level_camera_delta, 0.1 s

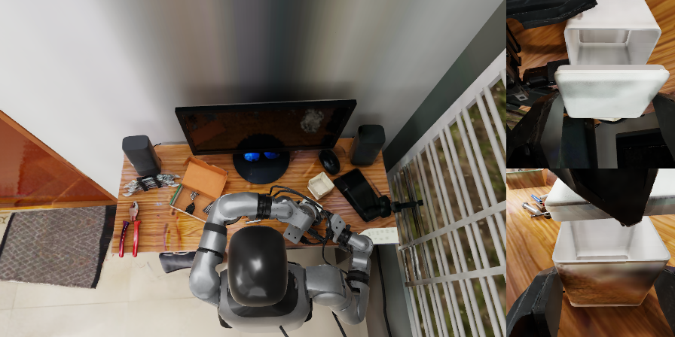R 168 1059 263, -80 25 54, 57 2 82, 62. L 152 997 275, 25 90 36, -83 0 56, 64. Camera 1092, -2 92 39, 100 2 0

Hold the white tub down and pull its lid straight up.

R499498500501499501459 L496494497499500502460
